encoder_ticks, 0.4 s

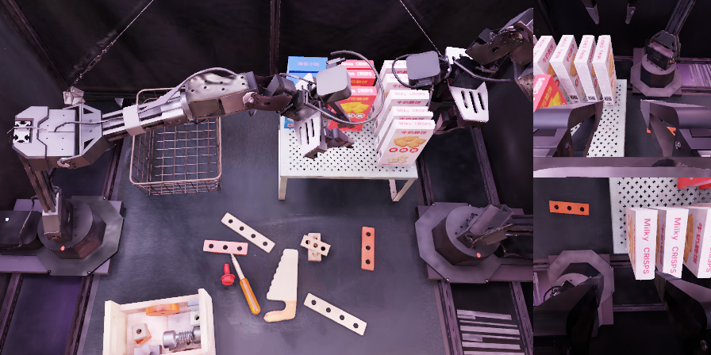R joints -45 -28 4 7 107 -44, 136 -306 354, -1 16 -99, 100 0 0, 45. L joints 12 17 -25 -12 40 15, 111 -142 343, 6 -86 -51, -100 -5 -2, 38. Camera -293 8 957, 44 0 -90, 2 -100 1
1538,1731,2091,2123,3263,1548,45,2190,2243,1767,1908,2506,2218,38

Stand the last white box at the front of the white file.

1541,1725,2080,2124,3263,1551,45,2190,2243,1767,1908,2506,2218,40
